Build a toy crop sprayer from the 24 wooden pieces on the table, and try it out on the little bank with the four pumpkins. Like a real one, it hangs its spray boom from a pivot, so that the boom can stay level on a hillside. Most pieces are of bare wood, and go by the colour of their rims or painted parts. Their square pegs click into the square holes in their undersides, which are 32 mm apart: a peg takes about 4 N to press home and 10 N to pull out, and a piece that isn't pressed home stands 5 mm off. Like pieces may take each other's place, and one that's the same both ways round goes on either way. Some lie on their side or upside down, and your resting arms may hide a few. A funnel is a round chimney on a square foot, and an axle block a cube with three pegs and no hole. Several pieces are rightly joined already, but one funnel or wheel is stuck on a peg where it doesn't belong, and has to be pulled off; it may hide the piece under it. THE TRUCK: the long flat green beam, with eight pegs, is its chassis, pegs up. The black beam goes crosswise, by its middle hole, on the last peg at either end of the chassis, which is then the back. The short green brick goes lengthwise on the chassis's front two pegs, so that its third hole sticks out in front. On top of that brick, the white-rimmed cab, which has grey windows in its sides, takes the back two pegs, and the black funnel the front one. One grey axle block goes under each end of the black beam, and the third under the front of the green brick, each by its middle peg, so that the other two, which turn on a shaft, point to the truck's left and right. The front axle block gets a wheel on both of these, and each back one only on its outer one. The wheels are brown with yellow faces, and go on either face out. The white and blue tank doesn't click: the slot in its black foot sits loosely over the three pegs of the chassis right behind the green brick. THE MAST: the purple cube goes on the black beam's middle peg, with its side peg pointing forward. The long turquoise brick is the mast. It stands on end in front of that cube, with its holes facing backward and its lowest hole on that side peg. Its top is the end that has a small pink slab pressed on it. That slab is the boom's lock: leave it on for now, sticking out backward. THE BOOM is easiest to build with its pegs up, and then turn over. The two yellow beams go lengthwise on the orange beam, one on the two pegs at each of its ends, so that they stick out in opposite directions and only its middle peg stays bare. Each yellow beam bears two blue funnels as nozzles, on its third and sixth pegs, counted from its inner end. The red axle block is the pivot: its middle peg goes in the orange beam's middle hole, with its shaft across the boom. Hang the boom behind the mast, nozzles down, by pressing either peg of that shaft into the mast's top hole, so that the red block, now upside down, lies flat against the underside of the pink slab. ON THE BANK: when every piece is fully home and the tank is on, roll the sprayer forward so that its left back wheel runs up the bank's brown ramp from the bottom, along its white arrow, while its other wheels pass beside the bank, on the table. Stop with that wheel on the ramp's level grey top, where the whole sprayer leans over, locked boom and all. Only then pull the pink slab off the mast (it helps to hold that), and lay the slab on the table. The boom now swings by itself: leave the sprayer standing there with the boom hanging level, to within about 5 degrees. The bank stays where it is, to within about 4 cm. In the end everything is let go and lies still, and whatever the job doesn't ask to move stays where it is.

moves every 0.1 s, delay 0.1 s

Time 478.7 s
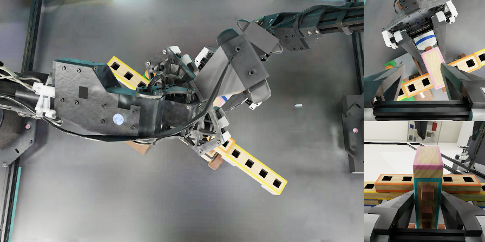C576 R507646291441496419421485559031 L506626293531585542553522418050

R518500528500502502490 L518501509509482490500
R516500529 L514500507508485491500
R516501529500503501490 L511499505507487492500
R512501521 L507498503505491494500
R508501515 L505498502504494495500
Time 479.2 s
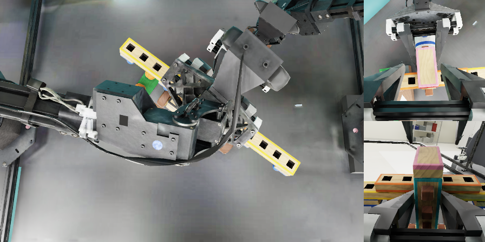C576 R514646300441496420421483559031 L514627297529577557575519437050

R503501509 L502497500503497497500
R501501506 L501495499503500498500
R500501506 L500496497
R500501505 L499497497
R501501505 L499497498
